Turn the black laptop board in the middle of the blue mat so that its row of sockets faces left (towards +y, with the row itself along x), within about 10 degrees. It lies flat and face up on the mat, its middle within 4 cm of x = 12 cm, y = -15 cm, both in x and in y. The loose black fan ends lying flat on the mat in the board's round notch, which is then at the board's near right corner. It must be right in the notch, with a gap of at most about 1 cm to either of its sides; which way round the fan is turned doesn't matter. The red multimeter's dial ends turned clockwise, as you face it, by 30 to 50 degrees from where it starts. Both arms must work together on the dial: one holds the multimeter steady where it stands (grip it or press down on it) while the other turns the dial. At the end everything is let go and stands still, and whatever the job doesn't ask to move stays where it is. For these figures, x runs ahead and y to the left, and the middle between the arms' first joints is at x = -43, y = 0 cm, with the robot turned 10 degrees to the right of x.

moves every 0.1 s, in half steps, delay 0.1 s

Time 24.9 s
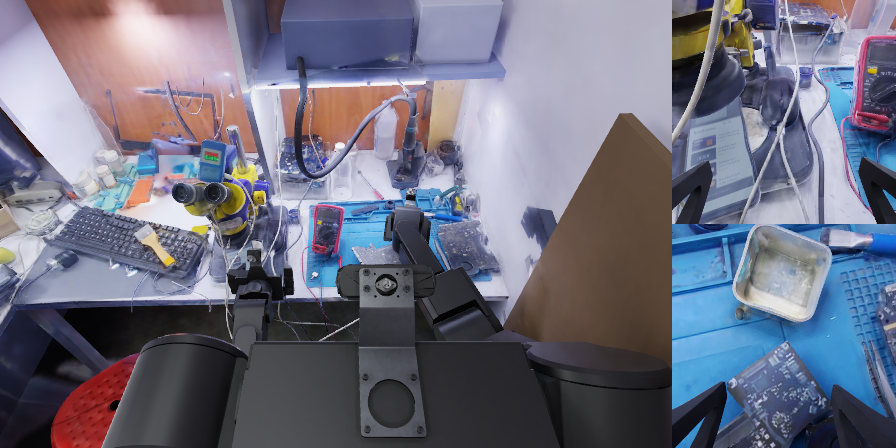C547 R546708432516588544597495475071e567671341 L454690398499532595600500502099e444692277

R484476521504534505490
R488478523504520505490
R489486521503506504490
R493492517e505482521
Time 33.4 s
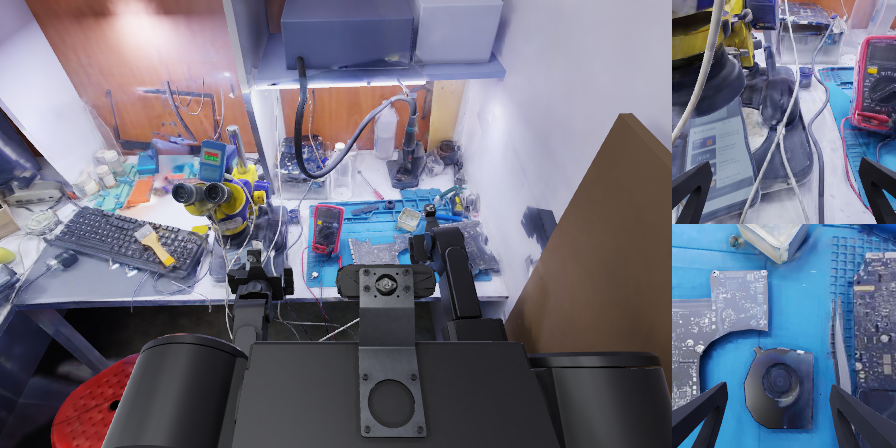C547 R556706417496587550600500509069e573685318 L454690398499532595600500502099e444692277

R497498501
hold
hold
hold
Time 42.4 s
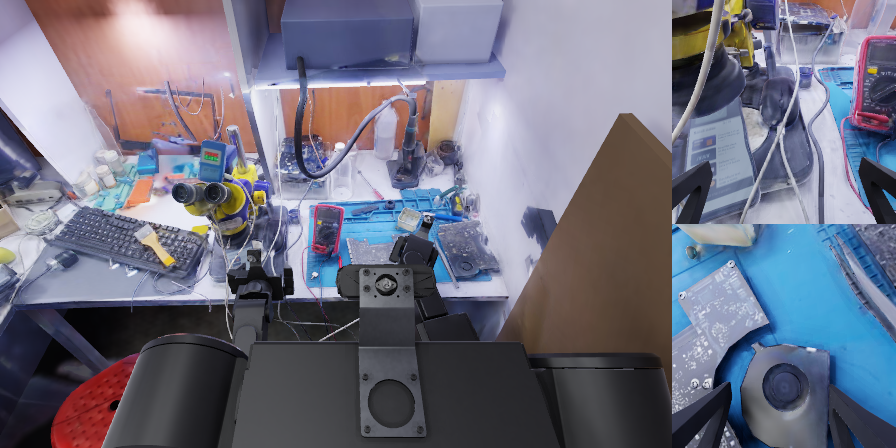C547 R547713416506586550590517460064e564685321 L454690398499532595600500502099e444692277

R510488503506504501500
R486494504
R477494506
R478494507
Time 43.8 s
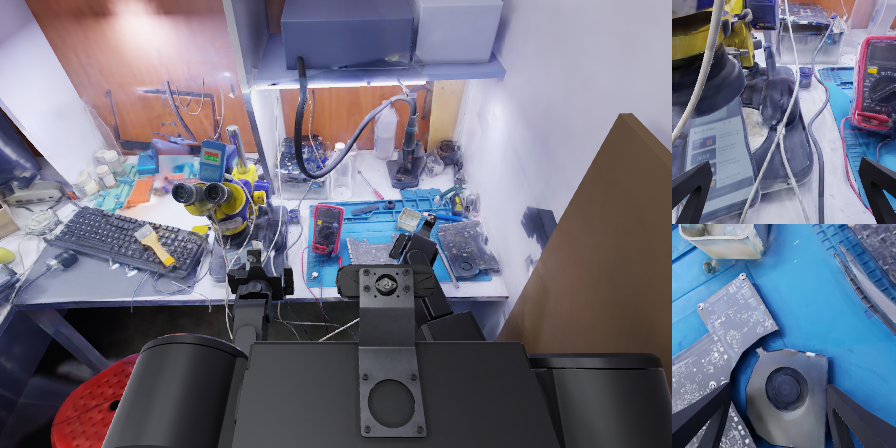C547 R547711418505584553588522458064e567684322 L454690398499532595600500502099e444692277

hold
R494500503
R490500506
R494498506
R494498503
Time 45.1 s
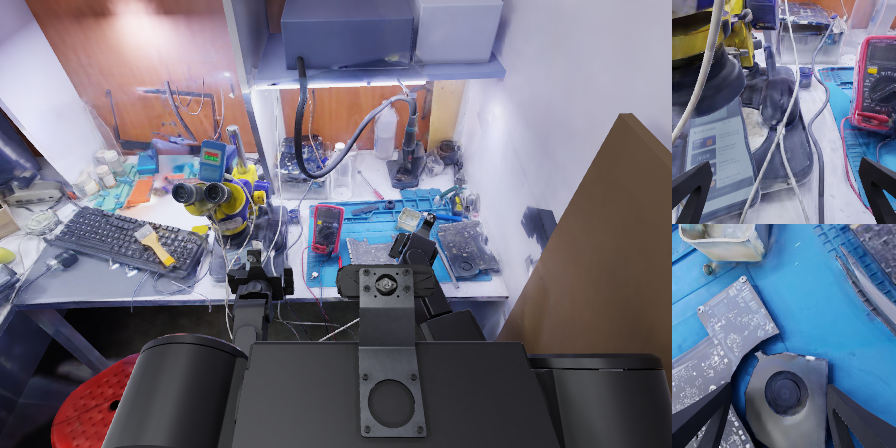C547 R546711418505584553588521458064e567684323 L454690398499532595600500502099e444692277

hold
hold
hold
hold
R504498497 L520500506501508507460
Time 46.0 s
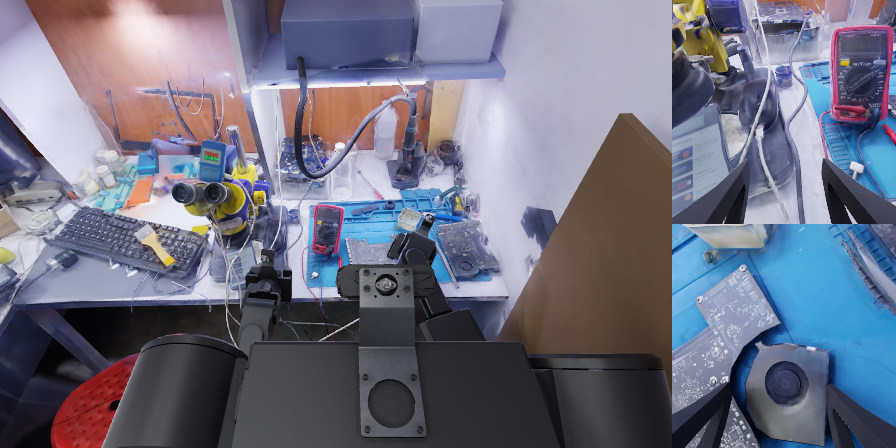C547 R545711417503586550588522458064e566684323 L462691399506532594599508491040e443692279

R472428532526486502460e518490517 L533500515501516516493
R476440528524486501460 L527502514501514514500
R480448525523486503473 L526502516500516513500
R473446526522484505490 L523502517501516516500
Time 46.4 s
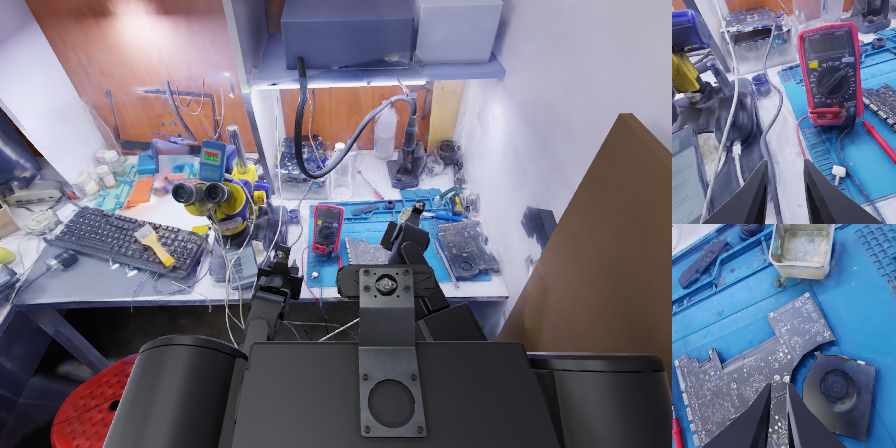C547 R536700422495579561591530470005e566682326 L469691401514533593596517480023e440691283

R471444525522486505500 L517500518501514514500
R466442530522486509500 L519504519500514513500
R454446528519484515500e508488520 L520504522501514514500
R459452526518488514500e507486522 L516502522501512514500
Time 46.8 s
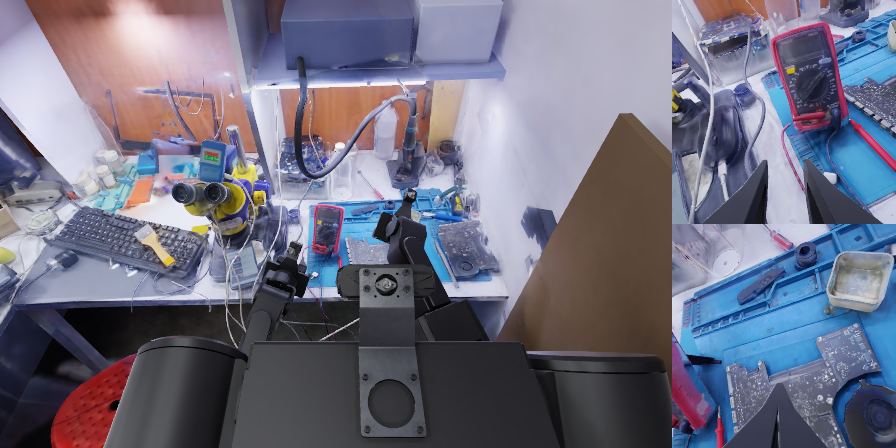C547 R528692427482569570591539485000e566681328 L474691404521534592592525470023e437690289

R460456529514486516500 L516504525501516516500
R459466530509486525500 L519504528500518518500
R480480525505494516500 L507504524500512513500
R482492522498496521500 L509504525501512514500
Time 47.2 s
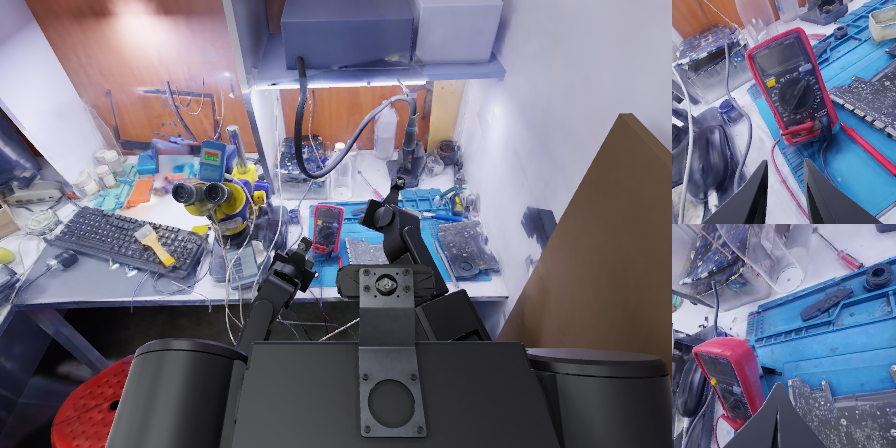C547 R516683432464558573585552500000e565679332 L478691408527536589586533460023e433688296

R473494526497492532500 L515510526500518518500
R472498531493494535500e498484521 L516508538500520521500
R475500530490494536500e502482526 L510504541503520520500
R485508528491494529500 L511508540500520521500
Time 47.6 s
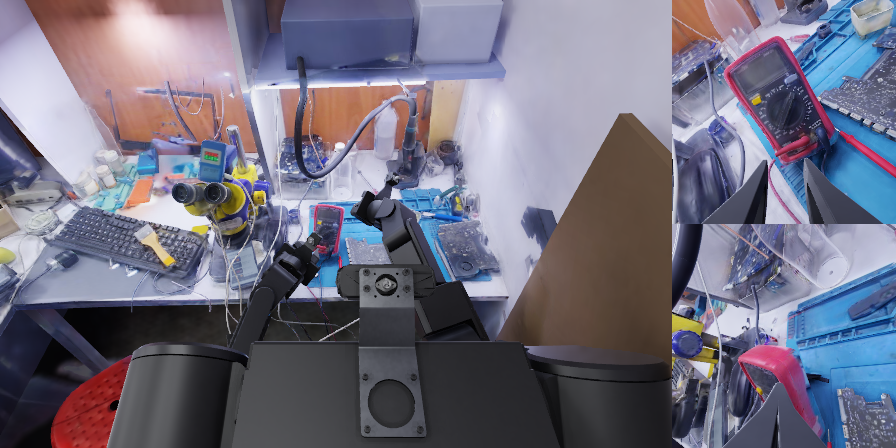C547 R507680436445549568570572505000e562676335 L483692413535538585576542450023e430685304

R490514527488498532500 L507514538498518521500
R483516523486496531500 L507508538501516519500
R483510520488496527500e500484521 L506508532501514516500
R492508519491498522500e509484521 L503510524499512515500
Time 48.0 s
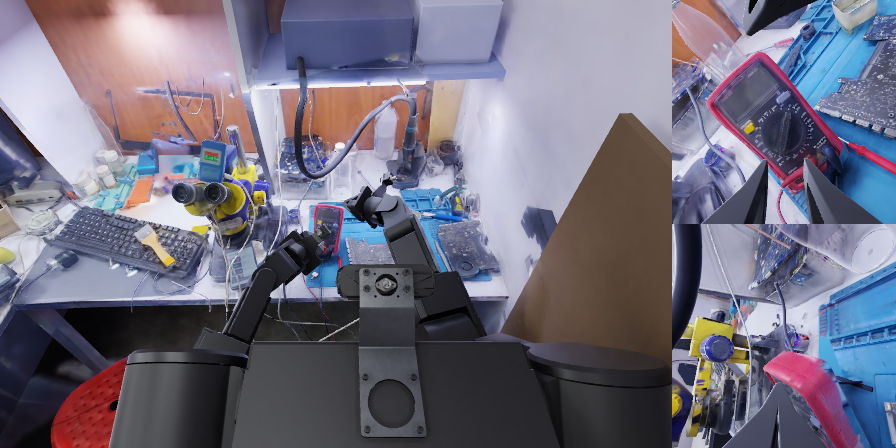C547 R501680441431538561550586502000e560674339 L486693420541542581563551441023e427681314

R510512512496500507500 L496508516499506511500
R509516509495500504500 L495504513500504509500
R506512510495500509500 L497506514500506509500
R506508514494500511500 L500504518502508510500
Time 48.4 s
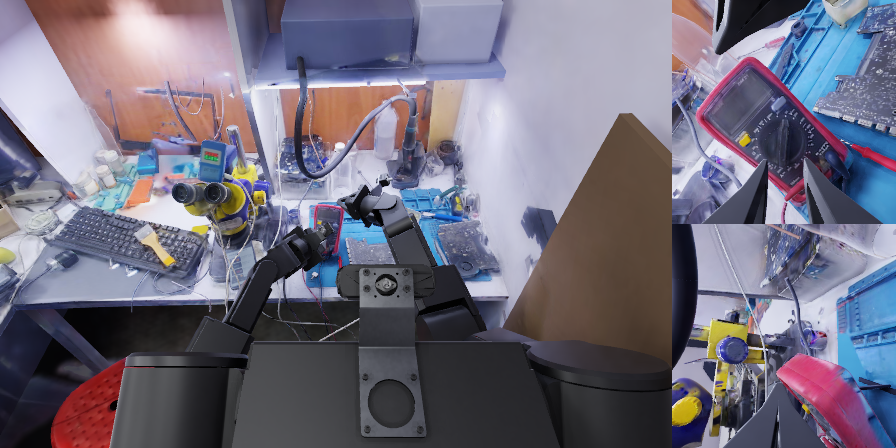C547 R498681442426534558542591501000e560671342 L488694422544545578556553437023e426678319

R504504514495500513500e517486516 L496502520502508510500
R498504512494500515500e516484517 L495504518500506509500
R507514508496498503500 L493506514500504509500
R522516509 L494504508502502505500
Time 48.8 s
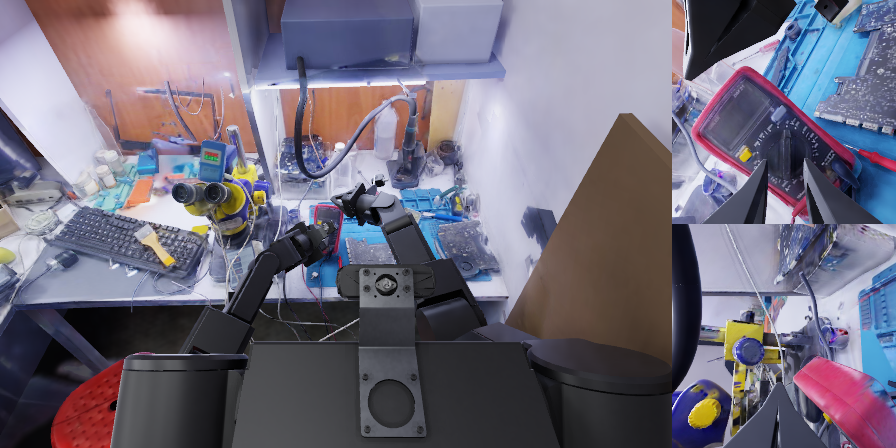C547 R494679444421527556531595499000e560669344 L489694425546547576551556435023e426676323

R524512506 L491504504
R524506506 L491504504
R523504508 L491504504
R523504508 L491504504
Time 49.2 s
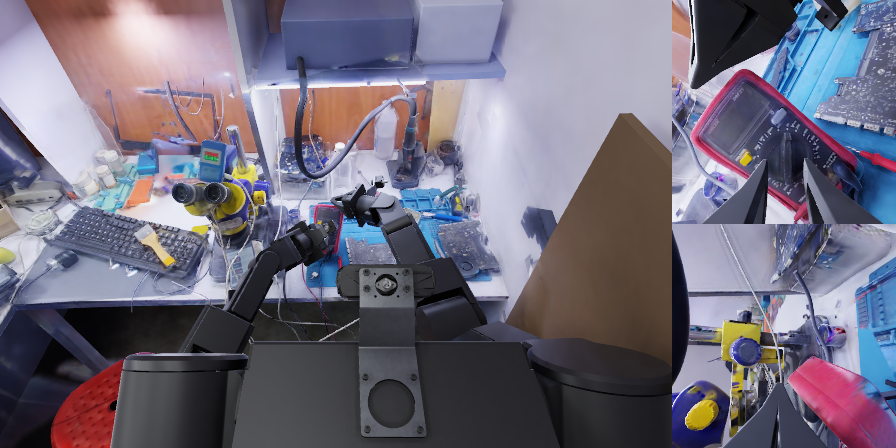C547 R494681444421527555531595498000e560669345 L489694425546547575550557434023e426676324

R523504508 L492500502
R518504505 L496498503
R508504502
hold
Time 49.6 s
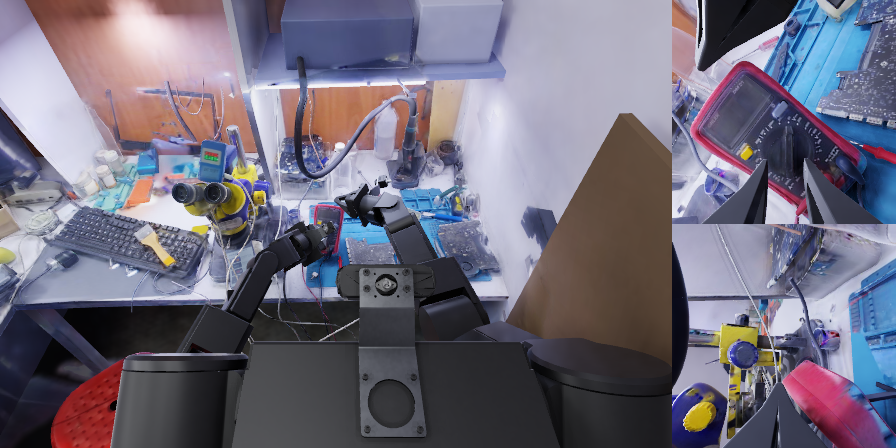C547 R496681445422528556532595498000e561668345 L488695425545547576549557435023e425675324

hold
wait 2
R503506499
R504514497
R505520496
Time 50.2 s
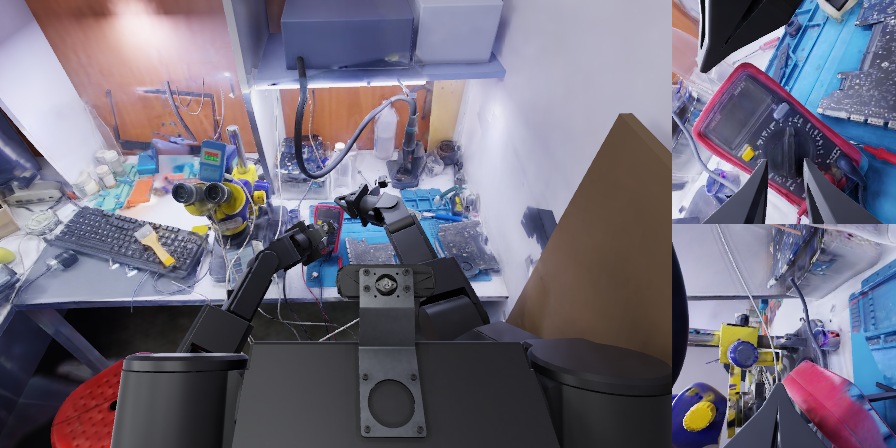C547 R496681445422527556532595498000e561668345 L488694426545547576549557435024e425675324

R506528494498498499500
R506530494e517498502
R507532495e520498501
R506528494498498495500
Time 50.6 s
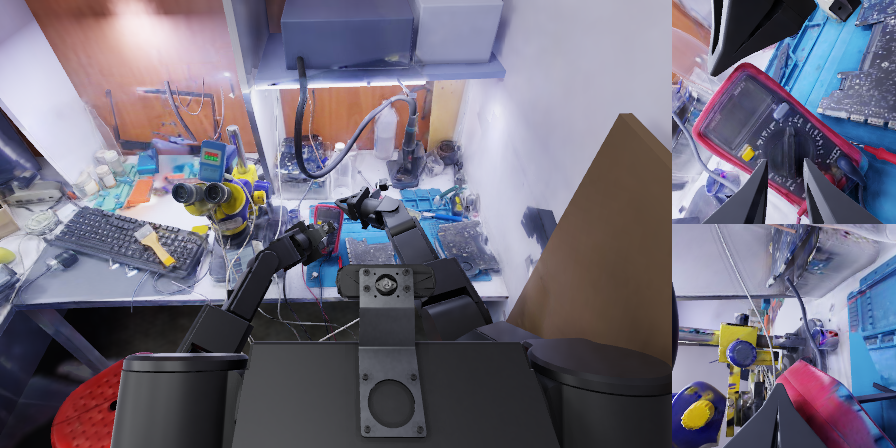C547 R497684444421526556530595499000e562668345 L488694426545547576549557435024e425675324

R499516493
R498512492
R498516492
R498514492
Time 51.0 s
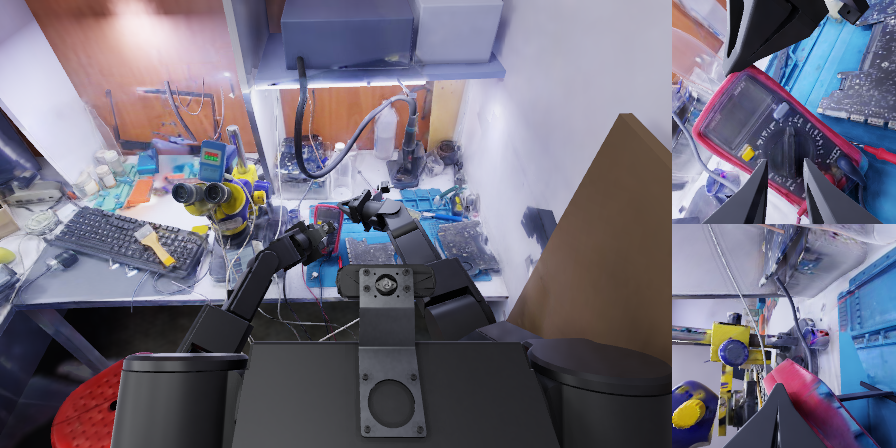C547 R498686444421526555531595499000e564668345 L488694426545547576549557435024e425675324

R498520490
R499520488
R500526487
R500528487e500500500
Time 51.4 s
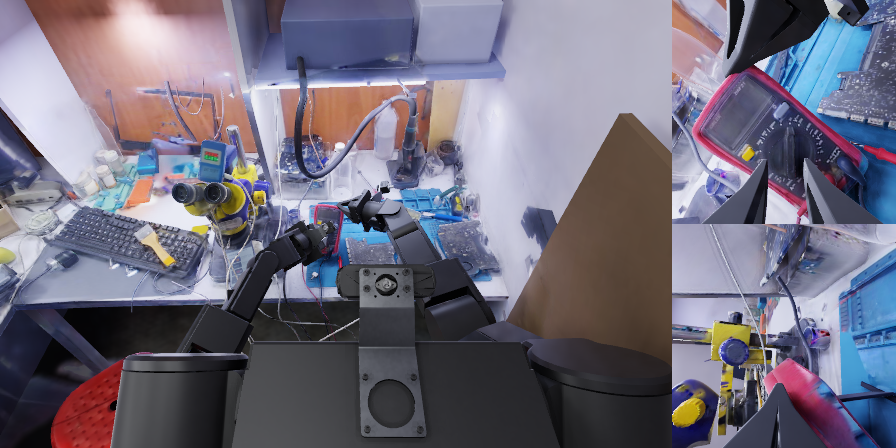C547 R498686444421526555531595500000e564668345 L488694426545547576549557435024e425675324

R501530485e500500500
R501532485e496500500
R501532485e493500501
R502534483e493500501
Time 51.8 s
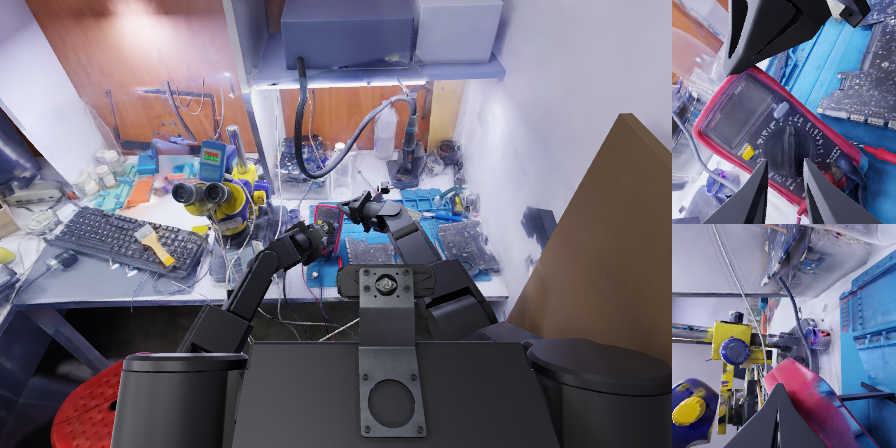C547 R498686444421525556531595501000e565668345 L488694426545547576549557435024e425675324

R502536483e493500501
R502536483495500497500e491500500
R501536485495500497500e490500502
R502536483495500497500e490500502
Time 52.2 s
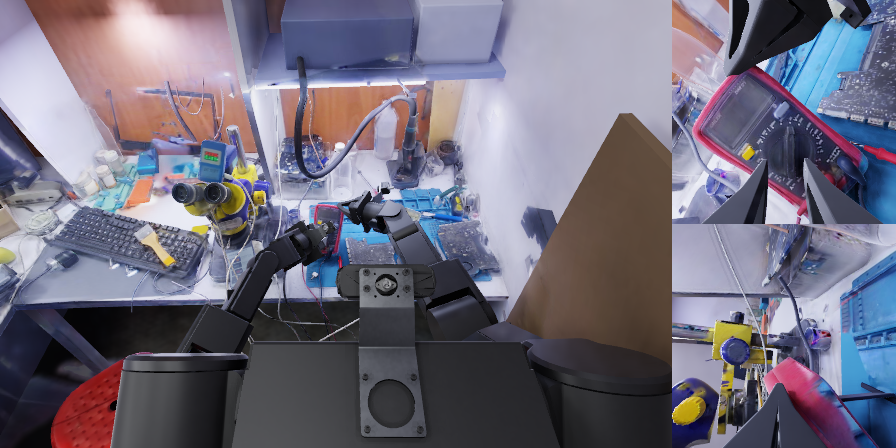C547 R498686444421524556530595502000e565668345 L488694426545547576549557435024e425675324

R501536485493500496500e492498502
R501536485493500496500e492498502
R501534485493500496500 L503508506
R501534485493500496500 L508514511
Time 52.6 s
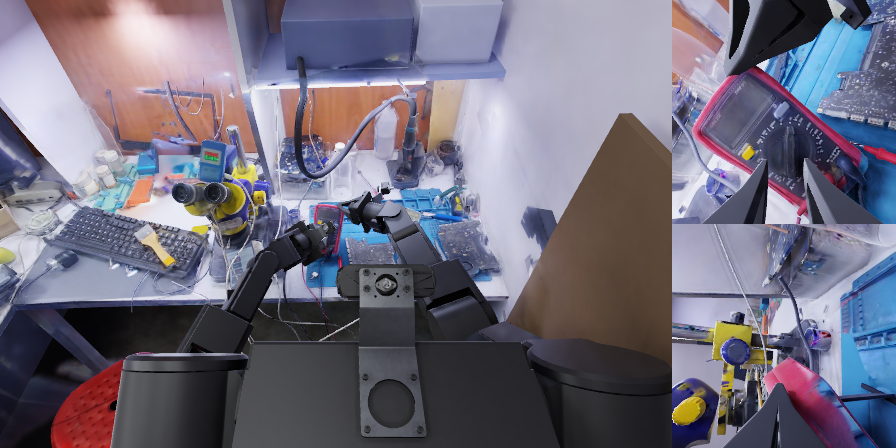C547 R498686444421524556530595502000e565668345 L488694426545547576549558435024e425675324

R501534485495500497500 L509516514
R501534485495498497500 L511510513498498499500
R501536485493498496500 L517506511
R501534485493500496500 L520504506
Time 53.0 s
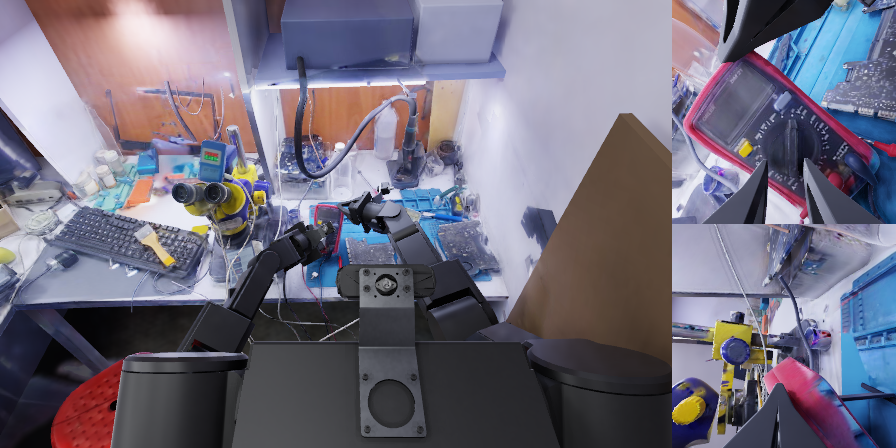C547 R498686444421524556530595502000e565668345 L487697428544548576549558435024e426675326

R501534485493500496500 L514506507
R503534486495500497500 L512506511
R503534486495500497500 L514504512
R503534486493500496500 L514500507
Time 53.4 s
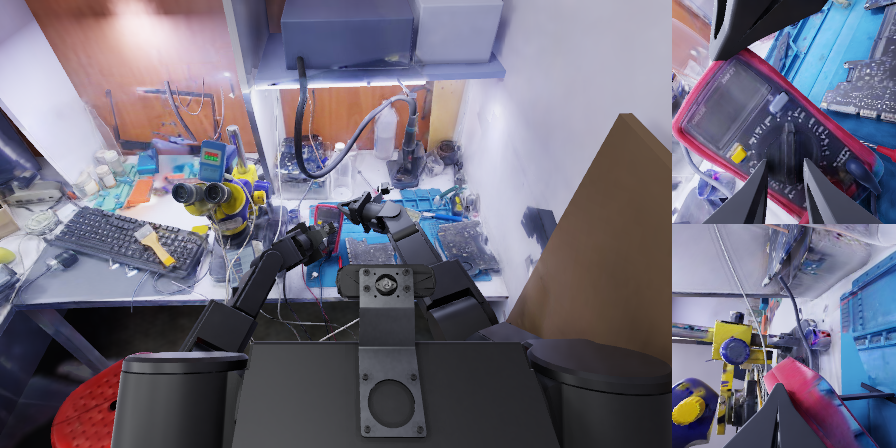C547 R498686444421524557530595502000e565668345 L488699429544548576550558435024e427675327

R501534485493498496500 L512496502
R501534485495498497500 L511496501
R502534488495500497500 L511496501
R502534488493500496500 L511496501
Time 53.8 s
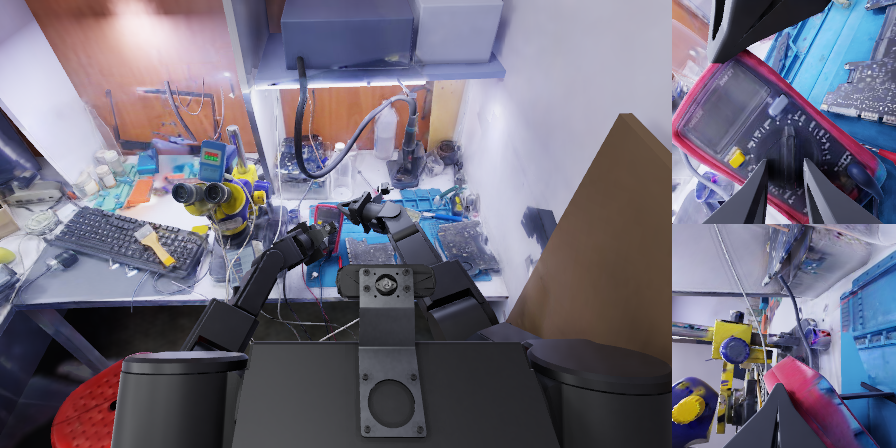C547 R498686443421524556530595502000e565669345 L489699430544548576550557435024e428675327

R502534488493500496500 L506498501
R502532488493500496500
R502532488493500496500
R502532488495500497500
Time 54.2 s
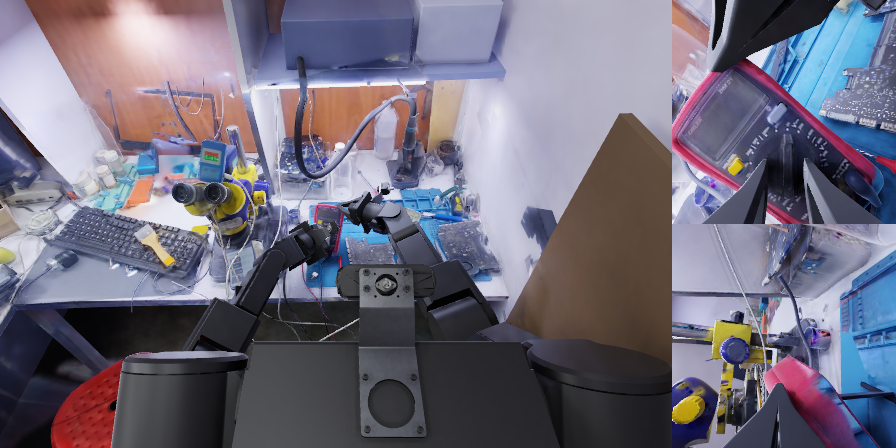C547 R498686443421524556531595502000e565669345 L490699430544548576550557435024e428675327

R502532488495500497500
R502534488495500497500 L500500500500500500495
R502534488493500496500 L500500500500500500495
R502534488493500496500 L500500500500500500490
R502532488492498498500 L500498500500500500491
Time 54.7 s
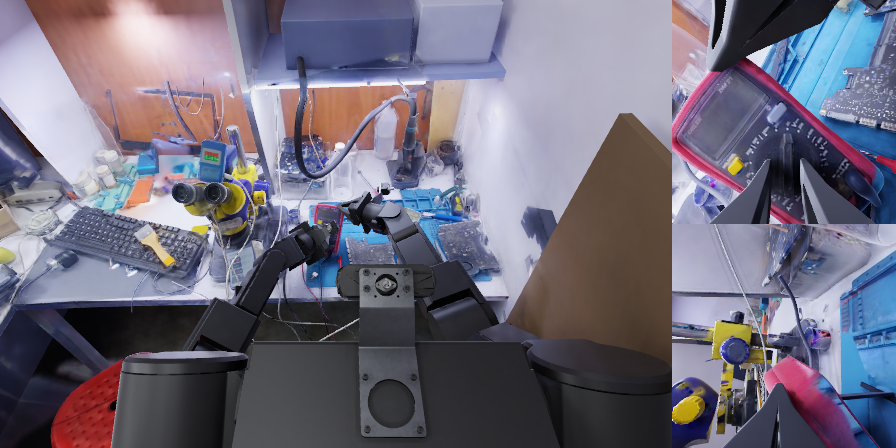C547 R498686443421524557530595502000e565669344 L490699430544548576550557435017e428675327

R502532488493498496500 L500500500500500500492
R501532489493500496500 L500498500500500500495
R501532489495500497500 L497498501500500500495
R501532489495500497500 L497496501501500498495
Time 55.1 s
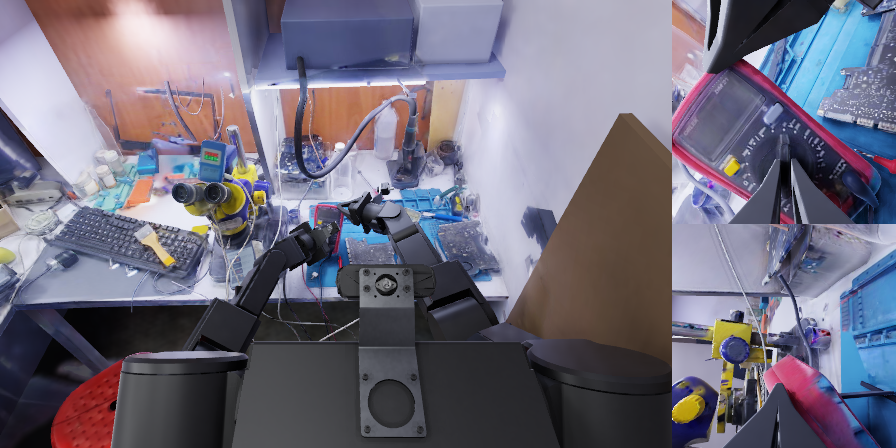C547 R498686443421524556530595502000e565669344 L490699429545548576549557434007e428675327

R501532489493500496500 L497498501500500500495
R501534489493500496500 L499498502500500500505
R501532489493500496500 L499498502503510511500
R503532490493500496500 L499498502507520522500
R501532489493500496500 L501496503507526526500
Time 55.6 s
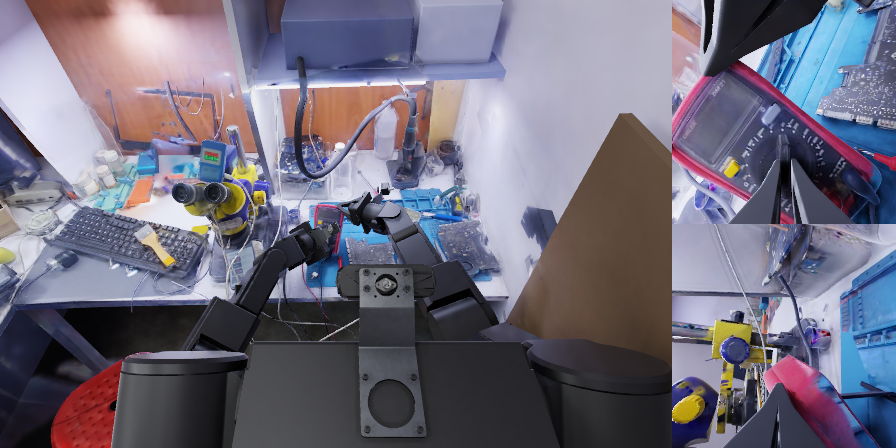C547 R498686443421524556530595502000e565669344 L490699429546549574544560433007e427674329

R501532489493500496500 L499496502506526528500
R501532489493500496500 L496496503507526529500
R502532488493498496500 L496496503508524527500
R502532488493498496500 L496496503508524527500
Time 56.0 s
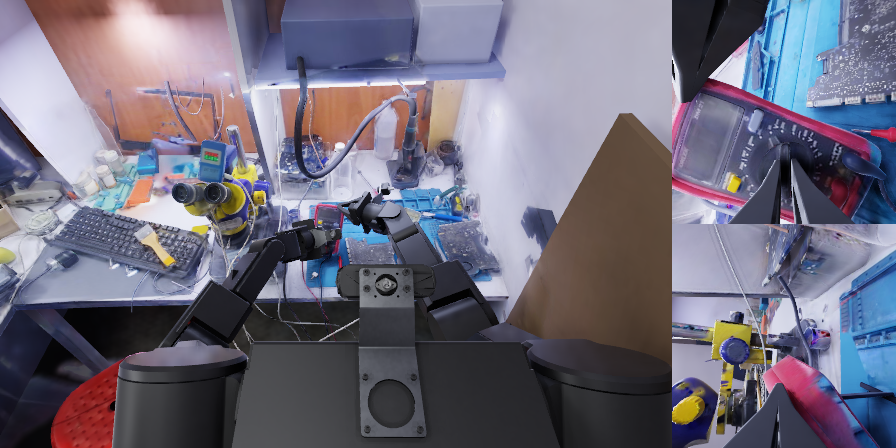C547 R498686443421524557530595502000e565669344 L491700429549556567518569430007e423667335

R501532489495500497500 L495496504508526527500
R501532489495500497500 L495496504508526527500
R502532488492500498500 L495496504507524529500
R502532488492498498500 L495494504505512516500
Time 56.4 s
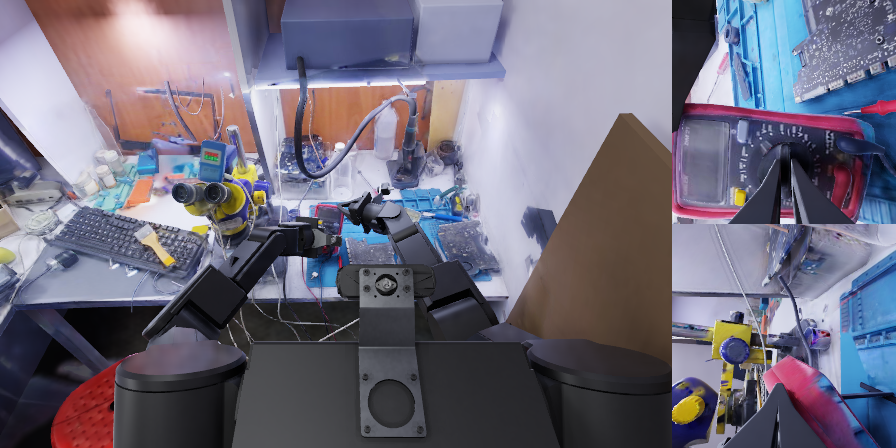C547 R498686443421524557530595502000e565669344 L491700429549562561490573433007e420660341

R501532489493498496500 L494494506
R501532489493500496500 L495496504
R501532489495500497500 L495496504
R501532489495500497500 L495496504
R501532489493500496500 L495496504
R501532489493500496500 L495496504
R501532489495500497500 L495496504
R501532489493500496500 L495496504500500500514
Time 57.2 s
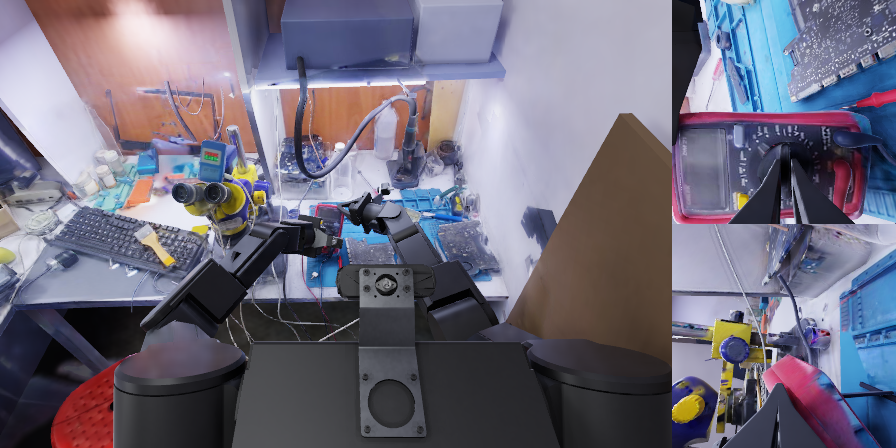C547 R498686443421524556530595502000e565669344 L491700429549564559484573434007e420657343

R501532489493500496500 L495496504500500500512
R501530489493500496500 L494498503500498500508
R499532488492500498500 L496504498
R499532488495500497500 L497506496
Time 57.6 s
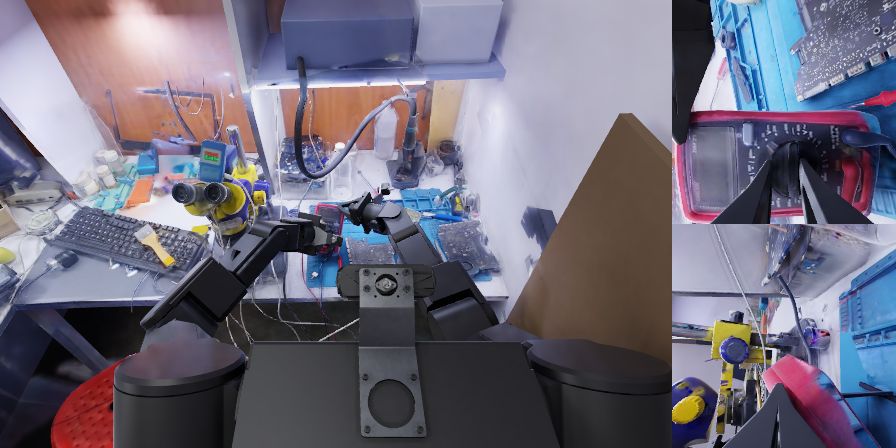C547 R498686443421524557531595502000e565669344 L491698430549563560485574434018e420657343

R499532488495498497500 L497506496
R501532489493498496500 L497498489
R501532489492500498500 L498490483
R499516497492500498500 L486474463
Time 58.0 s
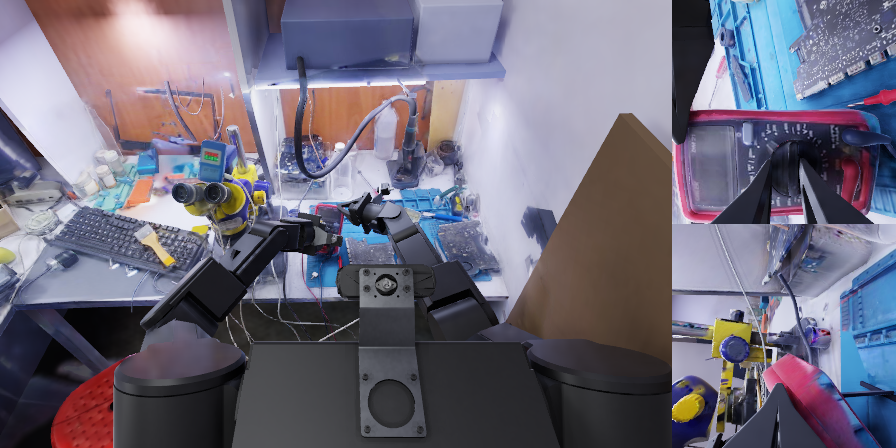C547 R498686443421524556530595502000e565669344 L491698430548564560485573434018e419657343

R497502505493500496500 L471466444
R495502504 L473482456
R492490507 L480484460
R490480510e504482518 L486480459
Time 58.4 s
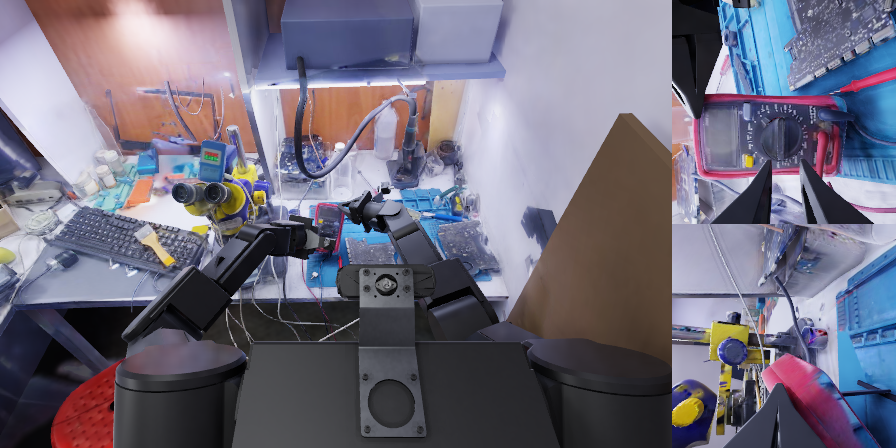C547 R498686444421527556532595499000e565668345 L486693423548564560485574434018e413657337

R488474514e505478521 L483478455
R496478512 L481492472
R506470514504500500518 L491498486
R510462512504500500518 L500502491
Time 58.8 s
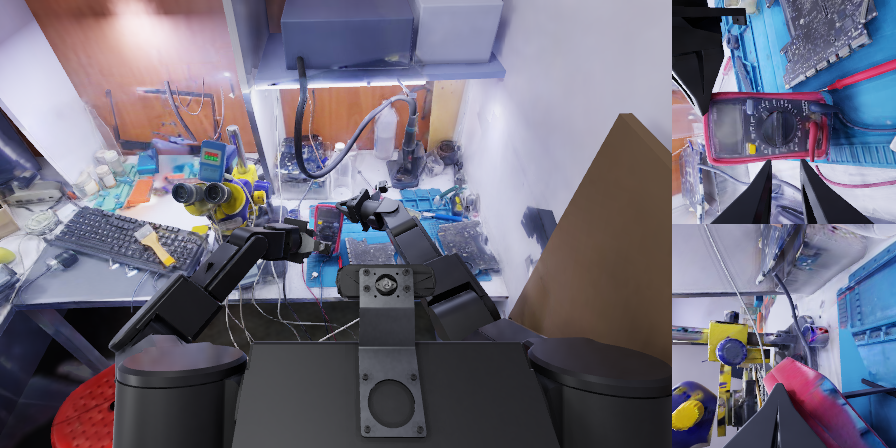C547 R497685444421528554532595497002e566666347 L484690417548563561485574435018e409657334

R514460512504500500514 L499504493
R516464508506500501500 L500504491
R513464509506502501500 L499504493
R509458509506502501500 L497502496
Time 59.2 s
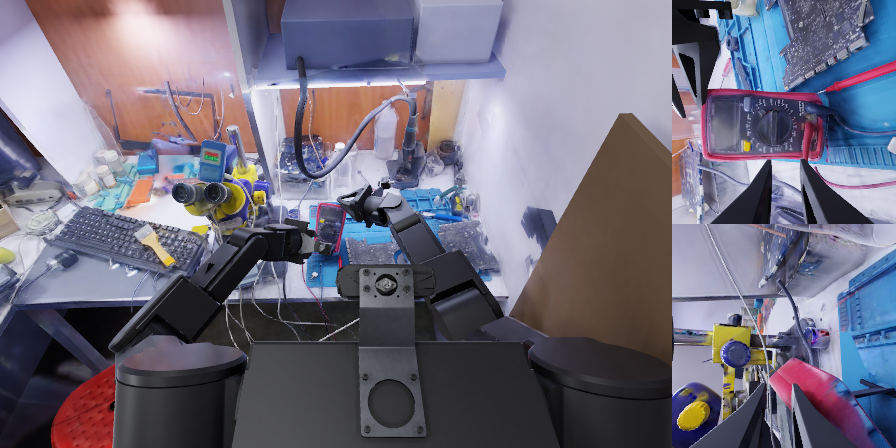C547 R499683445422530554533594496017e568665348 L485690417549563560485574434018e409657334

R504454509507500504500e516488508 L496500500
R502452508509498505500e517488511
R502462508510498498500
R495458509509498500500
